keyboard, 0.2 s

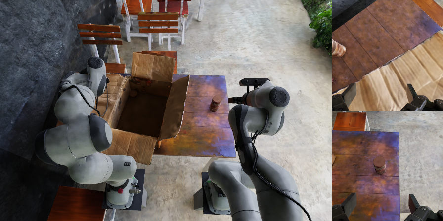R 382 843 527, 3 87 50, 100 -3 -2, 87. L -416 992 693, -26 94 22, 67 2 75, 86. Camera 1242, 0 87 49, 100 0 0

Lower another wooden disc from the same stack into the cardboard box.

L> a21 f2 s4 q1
